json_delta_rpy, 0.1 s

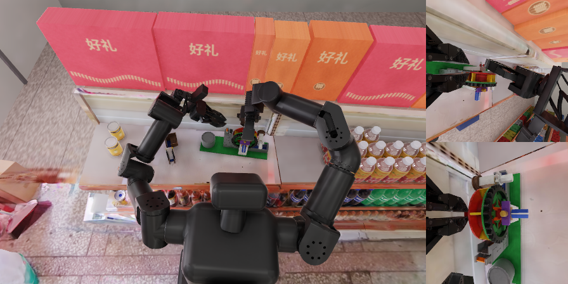R 529 -69 145, 33 -3 -94, 7 100 0, 9. L 508 44 175, 2 -82 -58, -100 -2 0, 19. Camera -167 46 1088, 53 3 -85, 8 -100 1

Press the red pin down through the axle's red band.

{"right": {"position": {"x": 0.3, "y": -0.3, "z": -1.9}, "grip": 0.00}}
